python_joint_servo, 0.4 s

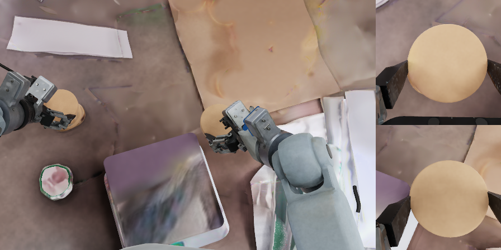R joints -67 80 12 96 -22 -40 -40, 434 -14 146, 43 48 -77, 75 -66 0, 83. L joints 35 -22 40 -85 -61 21 6, 444 365 115, 42 -22 -88, -48 -88 -1, 84. Camera 99 24 1192, 29 3 -96, 10 -99 0
right.servo_j([-1.163, 1.388, 0.210, 1.681, -0.376, -0.692, -0.705])
right.gripper.move(0.083)
left.servo_j([0.605, -0.384, 0.697, -1.480, -1.065, 0.371, 0.105])
left.gripper.move(0.084)

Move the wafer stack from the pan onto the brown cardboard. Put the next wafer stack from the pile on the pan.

right.servo_j([-1.095, 1.435, 0.266, 1.556, -0.301, -0.705, -0.564])
right.gripper.move(0.068)
left.servo_j([0.665, -0.365, 0.700, -1.665, -1.116, 0.393, -0.066])
left.gripper.move(0.068)
